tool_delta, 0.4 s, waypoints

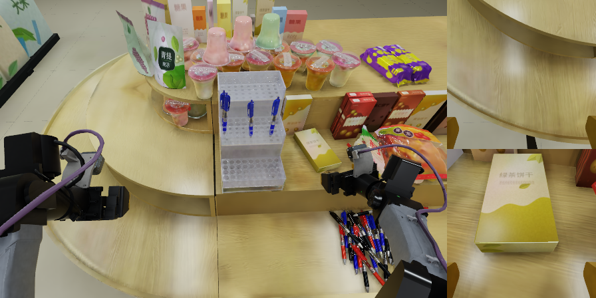R 338 588 423, -22 50 84, 96 -2 26, 92. L -277 468 259, 0 87 49, 100 -1 1, 93. Camera 777, -1 75 66, 100 1 0

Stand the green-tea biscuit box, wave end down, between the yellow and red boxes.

R508503502499503498501 L500500500500500500501
